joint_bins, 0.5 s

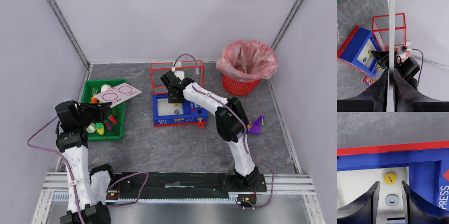R joints 41 125 105 -44 20 35, 400 -5 84, 52 1 -85, 2 -100 -1, 32. L joints 21 43 47 -33 30 -74, 263 279 268, 88 -22 -42, 40 -11 91, 6. Camera -159 7 949, 49 3 -87, 1 -100 -3

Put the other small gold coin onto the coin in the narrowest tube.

128 131 126 131 126 128 101 128 128 128 128 128 128 0
